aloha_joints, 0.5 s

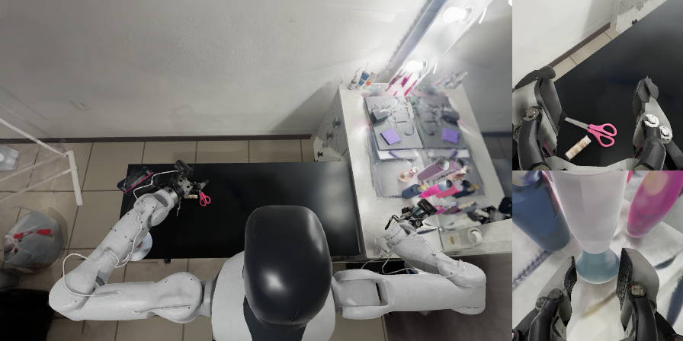R joints -89 11 38 -100 54 23 -45, 310 -696 79, 57 -69 -45, -77 -64 -1, 41. L joints 5 1 9 -118 14 -11 -7, 441 270 232, 68 -57 -47, -64 -77 0, 70. Camera 67 42 1259, 36 -1 -93, -2 -100 0
[0.088, 0.023, 0.156, -2.064, 0.249, -0.198, -0.117, 0.58, -1.552, 0.185, 0.663, -1.741, 0.937, 0.402, -0.794, 0.34]

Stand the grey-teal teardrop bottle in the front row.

[0.088, 0.023, 0.156, -2.064, 0.249, -0.198, -0.117, 0.59, -1.564, 0.105, 0.680, -1.676, 0.884, 0.416, -0.782, 0.00]
